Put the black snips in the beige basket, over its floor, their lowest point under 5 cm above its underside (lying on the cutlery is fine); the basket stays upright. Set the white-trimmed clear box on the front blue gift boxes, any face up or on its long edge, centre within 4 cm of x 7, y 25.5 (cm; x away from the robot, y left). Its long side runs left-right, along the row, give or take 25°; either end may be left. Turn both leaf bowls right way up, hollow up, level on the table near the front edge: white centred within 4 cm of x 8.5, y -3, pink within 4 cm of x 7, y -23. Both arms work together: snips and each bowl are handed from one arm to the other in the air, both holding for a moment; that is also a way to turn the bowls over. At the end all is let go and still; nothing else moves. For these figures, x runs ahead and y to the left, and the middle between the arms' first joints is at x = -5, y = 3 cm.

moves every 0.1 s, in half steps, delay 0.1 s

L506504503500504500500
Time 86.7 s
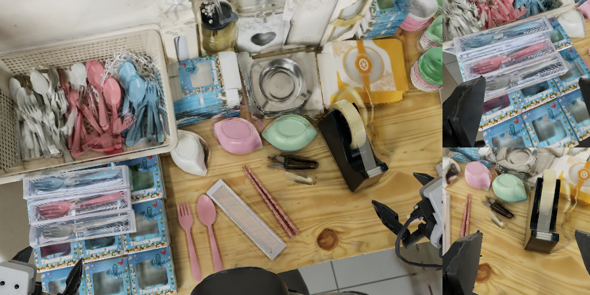C575 R569679280455560567584502554080e590672216 L434681254517559579598498480080e437677189

L513506504502508500500
L530514512504520499500
L543520518506530499500e508508489
L559528523507540497500e507512493
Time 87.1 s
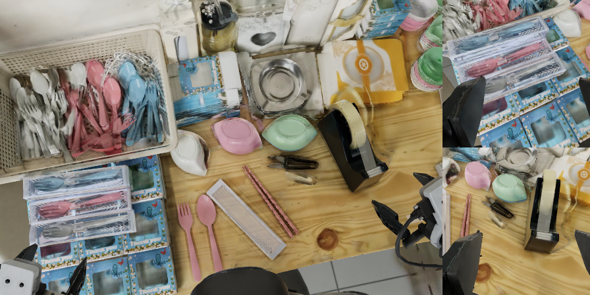C575 R569679280455560567584502554080e590672216 L437683255522557579597498474080e438679189

L569530525509546497500
L572532527511548498500
L572534527509548497500
L570536527509548497500
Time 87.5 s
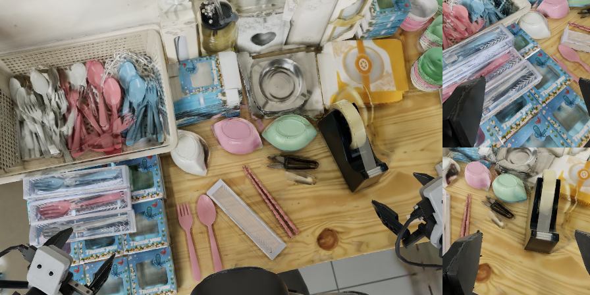C575 R569679280455560567584502554080e590672216 L447687259541553574588497453080e438681189

L571536525509548497500
L571536523510548500500
L571536523510548500500
L571536523508548499500
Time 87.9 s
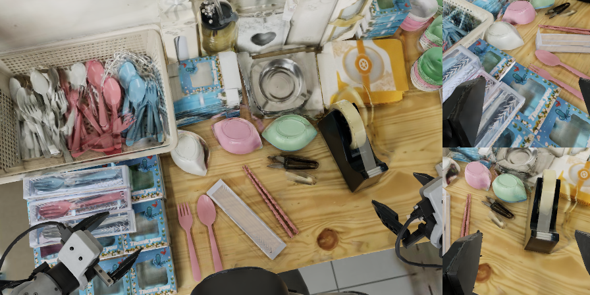C575 R569679280455560567584502554080e590672216 L460694264564547561569499428080e436685194

L571536521508548499500
L569536514506548499500
L570534508506548501500
L565530502504548503478
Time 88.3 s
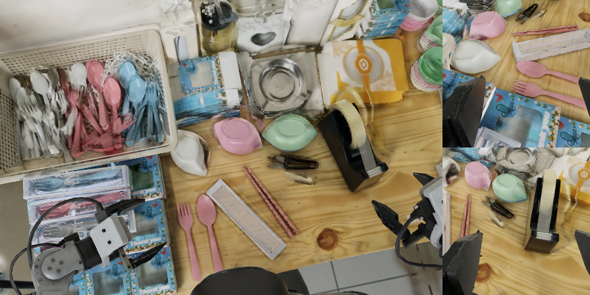C575 R569679280455560567584502554080e590672216 L470699268578543545549502413080e433686201

L564528493501548506478
L563526489501548508489
L564526485499550508500
L562528485499550508500
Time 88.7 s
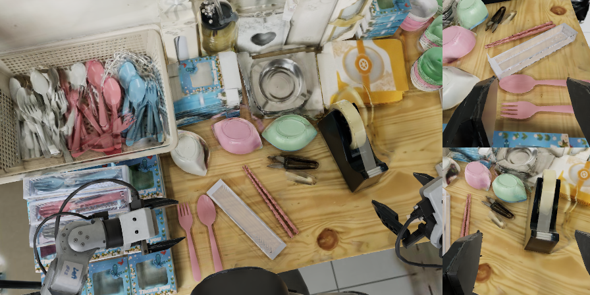C575 R569679280455560567584502554080e590672216 L482703269587544523523506403059e430686213

L560528484497548508500
L558528484498548510500
L556528484500548510500
L555526486500548510500
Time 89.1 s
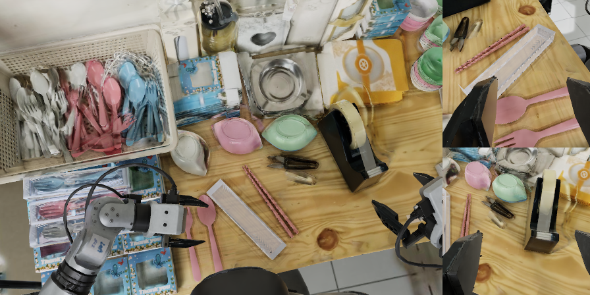C575 R569679280455560567584502554080e590672216 L494707267588548494489507401059e433691228

L555524488502548511500
L555522490502548511500
L553522489504546511500e542494573
L532514494503530509500e522482549
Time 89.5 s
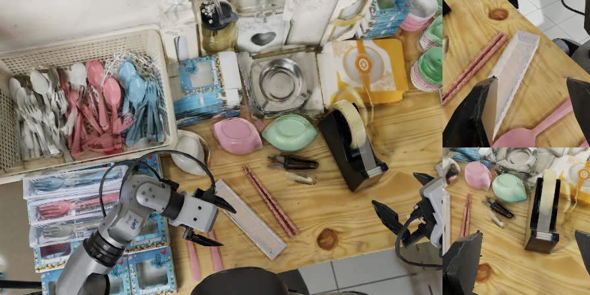C575 R569679280455560567584502554080e590672216 L503711265581551472464506407059e440695240

L528512493503528507500
L532508494504530503500
L535504496506532503500
L518502499506520503500e517478531
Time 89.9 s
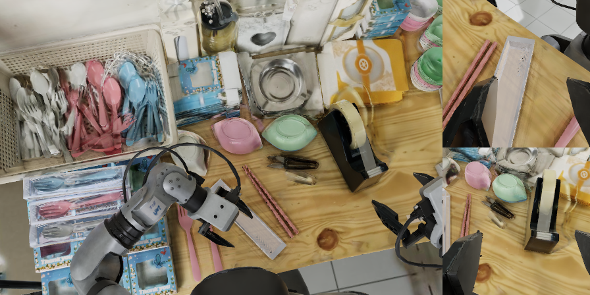C575 R569679280455560567584502554080e590672216 L510714264571554455445503417059e446694249

L516500501506516503500e511474528
L519496497504516501500
L523494496502516498500
L519492497504516499500
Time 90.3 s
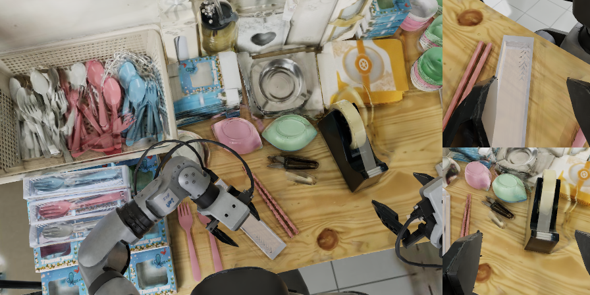C575 R569679280455560567584502554080e590672216 L513717264565557449437502422059e449692254

L516492501506514499500
L514492501506514499500e514474523
L514494502506514499500e514470525
L514490499502512498500
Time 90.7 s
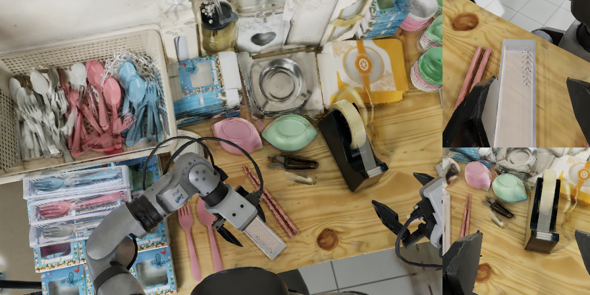C575 R569679280455560567584502554080e590672216 L515717263560558445431502427059e452691257

L511490498503508496500
L508486499503504496500
L506484501505504497500
L508484503505504497500
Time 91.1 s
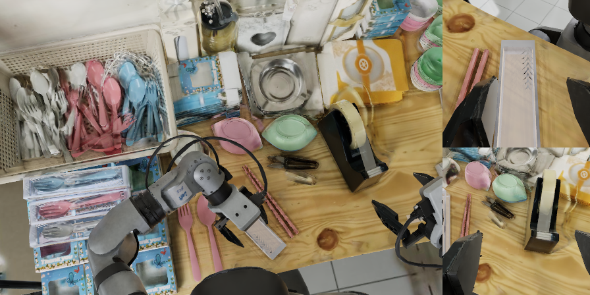C575 R569679280455560567584502554080e590672216 L516718263558558443429501429059e453689258

L508484503505504497500
L506484503505502497500
L506484501505504495500
L506484501505504495500
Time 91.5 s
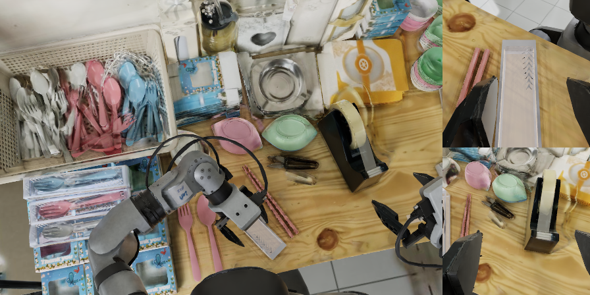C575 R569679280455560567584502554080e590672216 L516718263558558443429501429059e454689258

L506484501505504495500
L506484501
L506484501
L506484501
L506484501
L506486501
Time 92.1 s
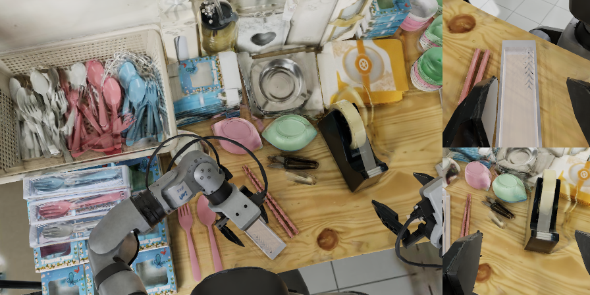C575 R569679280455560567584502554080e590672216 L516718263558558443429502430059e454689258

L504490501
L502494500
L502494500
L502496500
L502496500
L502496502
L502496502
L502496502
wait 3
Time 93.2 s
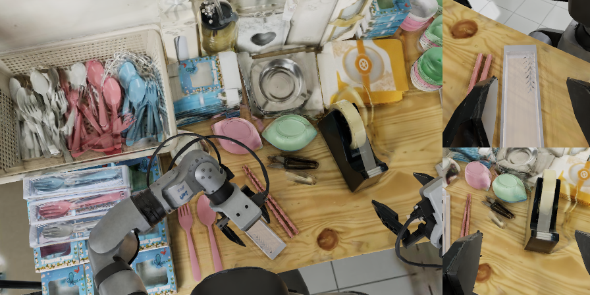C575 R569679280455560567584502554080e590672216 L517717263558558443428503431059e454688259

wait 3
L500506500
L502510500500500502500
L506522501
L506532503499500506500
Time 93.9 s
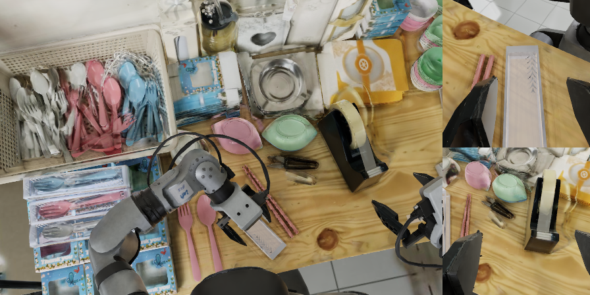C575 R569679280455560567584502554080e590672216 L517717263559557443428504431059e454688259

L504530503e509494508
L500528502e507490507
L500522500497500504500
L502522500
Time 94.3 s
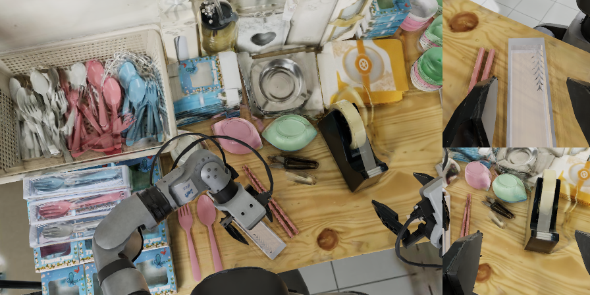C575 R569679280455560567584502554080e590672216 L518721264557559443428502431059e456688260

L504518501
L502518500499502504500
L500520500
L498522500
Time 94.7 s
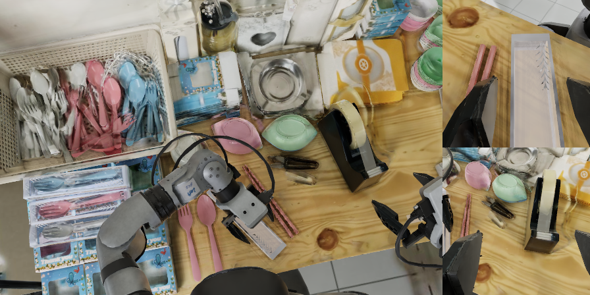C575 R569679280455560567584502554080e590672216 L519723265557558442428501431059e458688261

L498516500e501492504
L496512497e499490504
L497506495
L496504497
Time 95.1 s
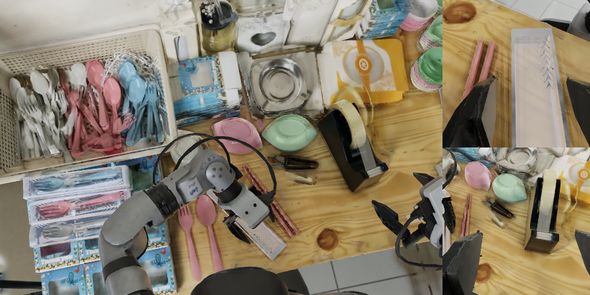C575 R569679280455560567584502554080e590672216 L519724264555559442427501432059e459688261

L498504500
L498504500
L498504500
hold
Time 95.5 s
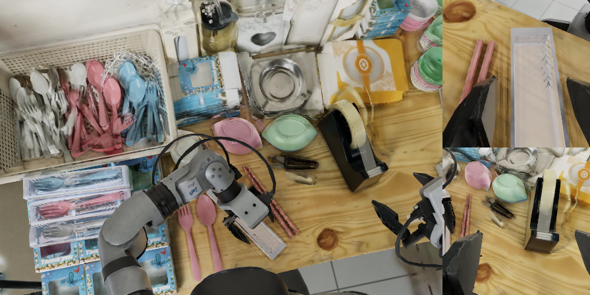C575 R569679280455560567584502554080e590672216 L519725264556559442427500431059e459688261

hold
hold
hold
hold
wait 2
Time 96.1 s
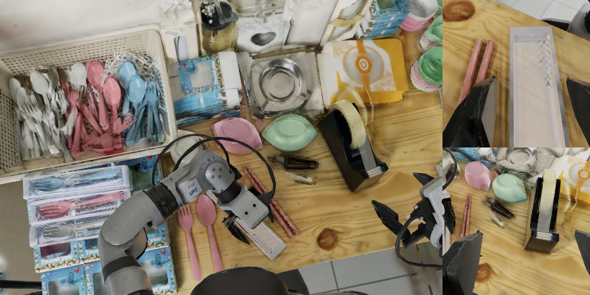C575 R569679280455560567584502554080e590672216 L519725264555559442427500431059e459688261

hold
R496506501 L498500500500500500460
R489512504500496500500 L498500500500500500460
R476528508498490498500 L500486500500500498460
R466538510497486495500e499502496 L500474500500500498460
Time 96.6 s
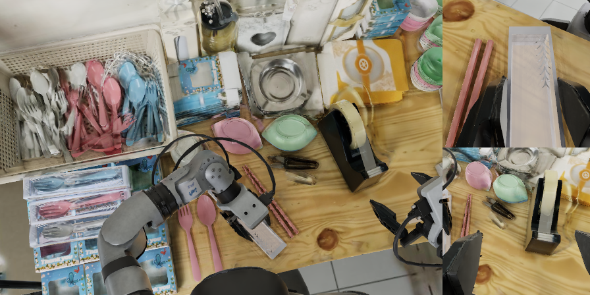C575 R568680281455559566583502555080e590673216 L519725264555559441427500432042e458687261

R455552514497482495460e500504500 L491450496501496496460
R445558514497480495460 L483432495501492496460
R457542513500484498473 L487444494501494496490
R459542511498486498492 L478448486500492500490
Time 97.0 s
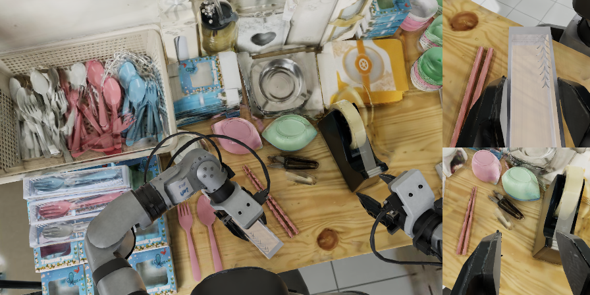C575 R562688283451562561579501562046e590674217 L517718264557559443429501430042e454684261

R461544513499486496500 L460450483499486504490e447454476
R459546513499484496500 L451448481499482506490
R461546513499484494500 L450454473497482508490
R461546513499484494500 L444462470496480509490
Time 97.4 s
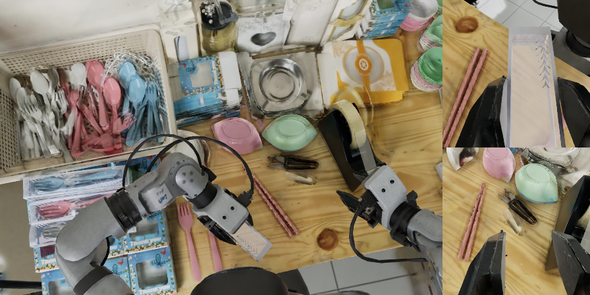C575 R554695285446563556573501569039e590677220 L510709262560561449435501424042e445676257

R459546513499484494500 L438462475498478512490
R472534509499488496500 L459472480499486508490
R472534509499488496500 L457474480497486508490
R467538512501488496500 L447472478497482508490
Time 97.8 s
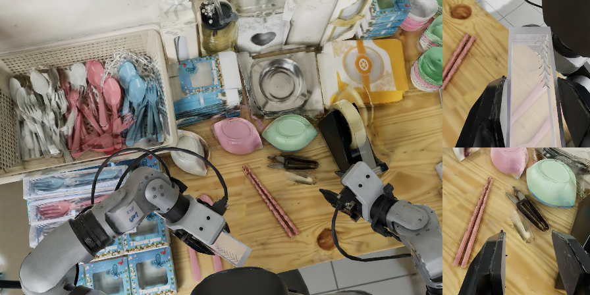C575 R547703287443565550566501575039e591678225 L499703258563565457446496416042e435668245

R459544515501484494500e502492535 L431468477498476510490
R472532507501490496500e502488523 L458478482499486506490
R472532509499488496500 L457490480497484504490
R465536514501486496500 L445498478496478501490
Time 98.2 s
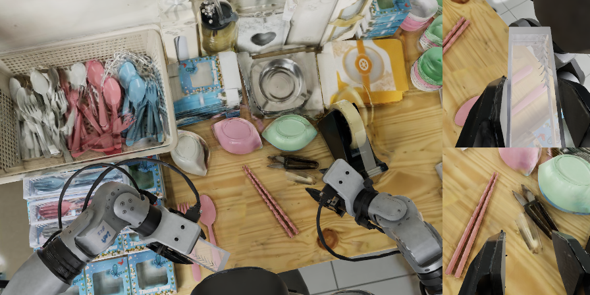C575 R542710289441567545560500580039e591677231 L489698254564568464457493410042e430663233

R465538514499484494500 L439500477496474501490
R472540509496484489500 L442512473497476495490
R478534508495484485500 L440526471496472491490
R484530509497484485500 L442530473496472491490
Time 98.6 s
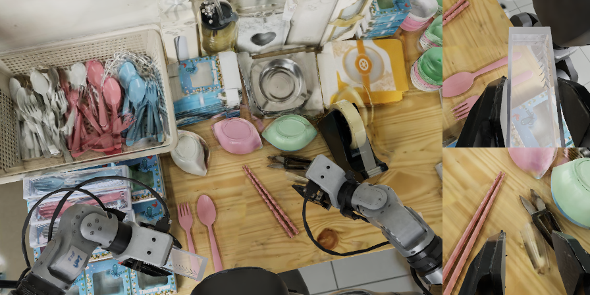C575 R536716292440570539553498585039e590677238 L479699250570567474472491404042e429660219

R495526507493484481500 L441532477497472491490
R501518508492484476500 L435538476497470493490
R504510509492484474500 L436538474495472493490
R511510506490484474500 L439536475495474493490
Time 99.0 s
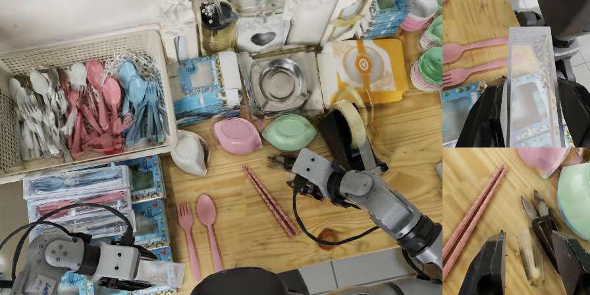C575 R534719294443576532545495589039e588677246 L470703246576562484487491401042e432656210

R513508506493486472500 L445532476495476495490
R515504507494488475500 L451528477495476495490
R511504504495490481500 L464520483496482497490e501494506
R514502511494486477500 L468518484494484497490e501494508
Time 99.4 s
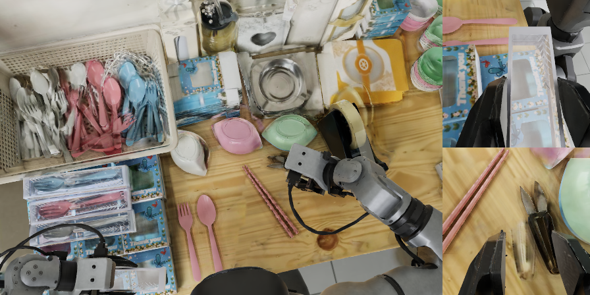C575 R535720296453585524535494593039e586674253 L461708242581559494500490400042e432656209

R515498517495484471500 L473514491498486500490
R514498515497486473500 L478508498502490500490
R515504509492488474500 L485508493498494500490
R514502511494486475500 L491508492494496501490
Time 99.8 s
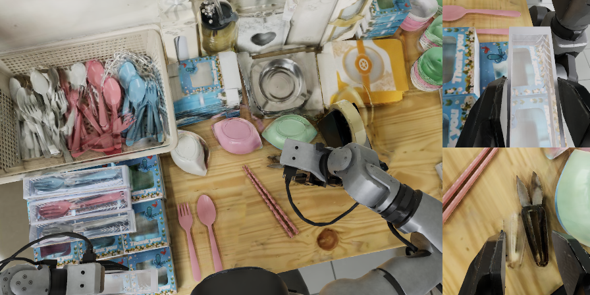C575 R537720297465592515525494597039e582671260 L457710241582557500507490401042e432655210

R512498514496486475500 L494508491494496501490
R510500510499492482500 L494506491494496501490
R508498512499492484500 L494506491494496501490
R508494514497488481500 L494506491494496501490
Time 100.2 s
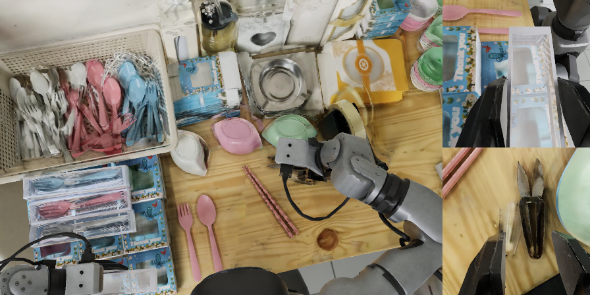C575 R539721298476597509517495598039e579669264 L457710241582557501507490401042e432656210

R509490520498486477500 L494506491494496501490
R508494514501490484500 L494506491493496503490
R504496509503494492500 L494506491493496503490
R499492508 L494508491493496503490
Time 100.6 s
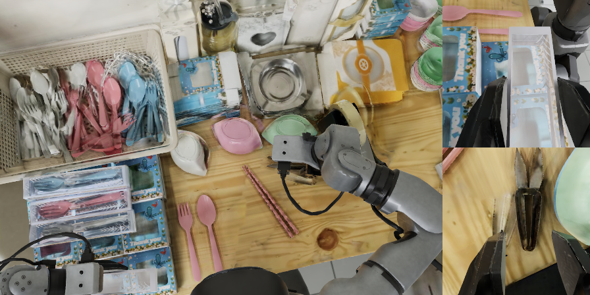C575 R540721300486599505511496599039e576668267 L457710241582557501507491401042e432656210

R496490509 L492508490493498503490
R496490509 L492508490493498503490
R496490509 L494506491494498501490
R496488509 L494506491494498501490
R496488509 L494506491496498501490
R496488509 L494506491496498501490
R496488511 L494506491494496501490
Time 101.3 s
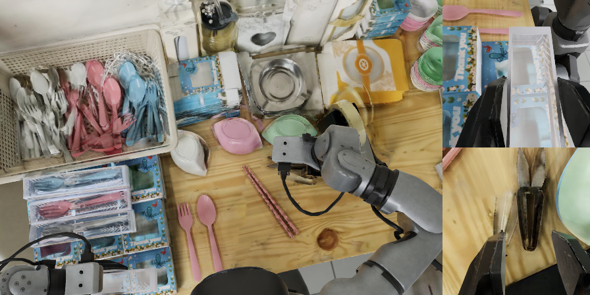C575 R541721299486599504510497599039e576668267 L457710242582557501508491401042e432656210

R496488511 L494508491493496503490
R496488511 L494508491493496503490
R496488509 L494508491493496503490
R496488509 L494508489493498503490
R496494511 L492512490495498503490
R496500513 L492518490499498504490
R493512515506500501500 L494528489504498503490
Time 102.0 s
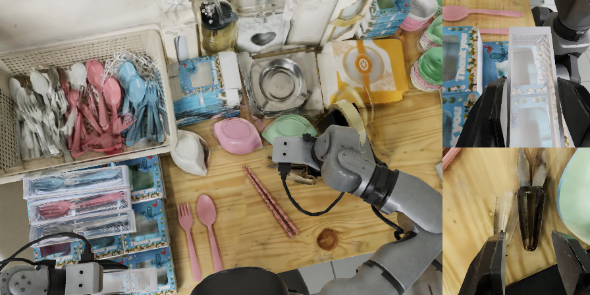C575 R541722299486599504510497599039e576668267 L457710242582557502508492401042e432656210

R493518517506500501500 L494536489505498505490
R493514517506500501500 L492532486503498505490
R495510517508500499500 L492528486503498505490
R493508515508500501500 L492526486503498505490
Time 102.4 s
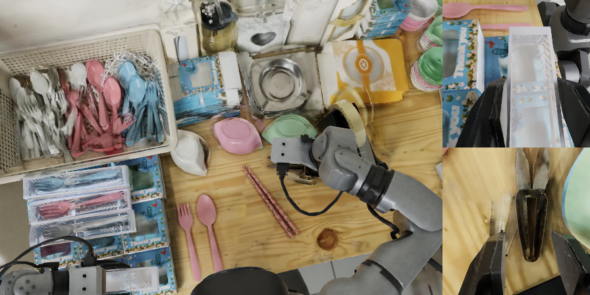C575 R541726300486599504511498599039e575671268 L457714242582557506508498400042e431658211

R493506515508500501500 L492524486
R493502515506498501500 L493522484499498504490
R491500517508498501500 L495522485499498504490
R491504515508498501500 L495522485499498504490
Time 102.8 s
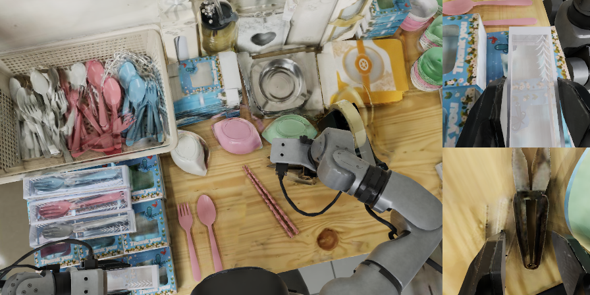C575 R541729300487599504512498599039e575672268 L457716243582557509509503400042e430659212

R492510513506498501500 L495522485499500504490
R494510511 L493518484
R495510507 L493516484
R497510504 L493514484493498503490
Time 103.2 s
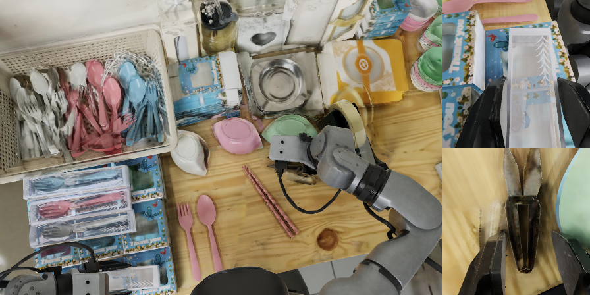C575 R540729302485599505512497599039e575673268 L457718243581557511509507401042e430660213

R497510504 L493514484491498503490
R497510504 L493514484491498503490
R497510504 L493512484491498503490
R497510504 L493514484491498503490
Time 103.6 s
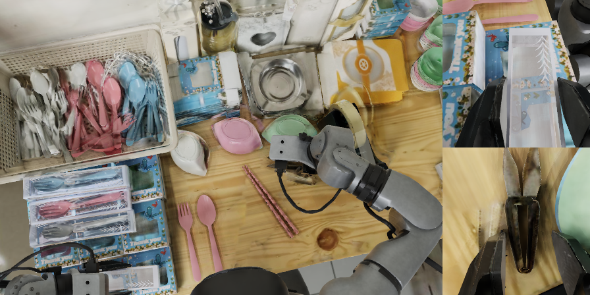C575 R540729302485599505512497599039e575673268 L457718243581557512509508401042e430660213

R497510504 L493514484489498502490
R497510504 L493514482489498504490
R497510504 L493514484489496504490
R497510504 L493514484489498504490
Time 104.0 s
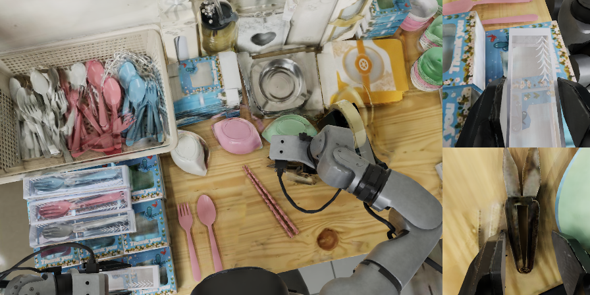C575 R540729302485599505512497599039e575673268 L457718243581557512508508401042e430660213

R497510504 L493514484489496504490
R498510502 L493514484491496504490
R497510504 L493514484491498504490
R498514502 L491514484491496504490
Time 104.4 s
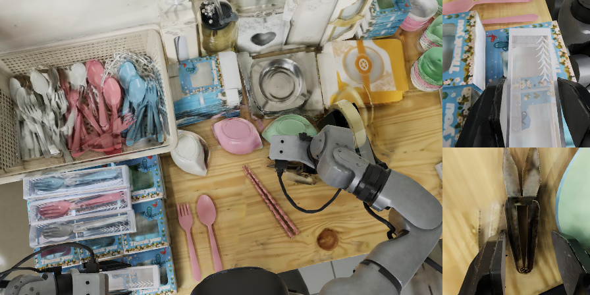C575 R540729302485599505512497599039e575673268 L457718243581557512509508401042e430660213

R498516500 L493512484491498503490
R496516499505498497461 L493512484489498502514
R496516499505498497461 L493512484489498502514
R500500500500500500476 L500500500500500500511
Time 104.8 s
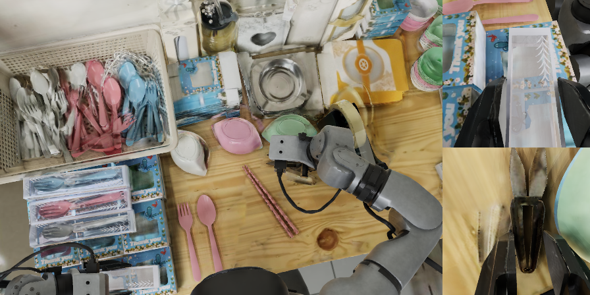C575 R540729302484599506512496599024e575673268 L457718243581557512509508401043e430660213

R500500500500500500477 L500500500500500500500
R499502494498498500477
L496506491
L496506491
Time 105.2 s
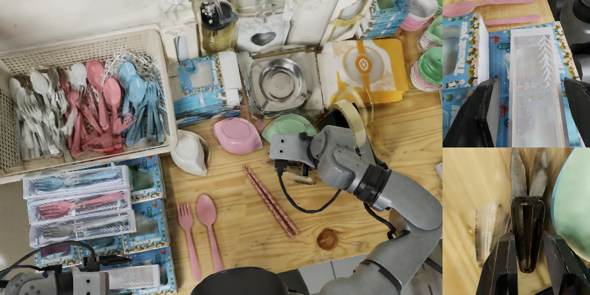C575 R540728303485599507512495599023e575673268 L457718244581557512508510401054e430660213

R501502496 L496506491
R501492496 L494502491493498505500
R501484496 L492496488491498506500
R495468495502498500490 L493486493484496509500
R488454498508496503490 L494480499478494508500
R473442505517490507490 L501468518473490503500
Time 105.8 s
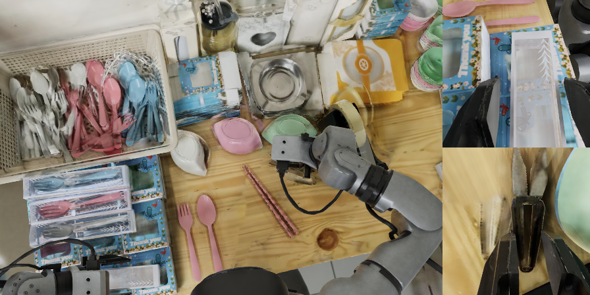C575 R541727301486599506513496599022e575672268 L457716244580560510508506401054e431658212

R461434511526486513490 L506460536470486499500
R457444513530484516490 L511458551471484493500
R455454514532484516490 L514462559472482489500
R457462513530486516490 L514468557474484485500
